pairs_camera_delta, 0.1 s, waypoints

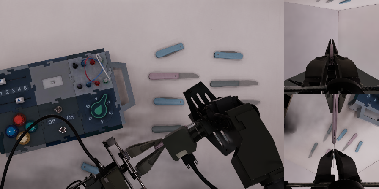R 131 57 665, -11 9 99, -54 -84 2, 3. L 40 114 647, 84 -53 14, -54 -84 3, 8. Camera 844, 11 -9 -99

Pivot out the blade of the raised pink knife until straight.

R: position x=+0 y=+3 z=+13 rotation rx=-0.9 ry=+0.5 rz=+0.0 grip=-2 | L: position x=+1 y=+1 z=-1 rotation rx=+0.5 ry=+0.4 rz=+0.3 grip=-8
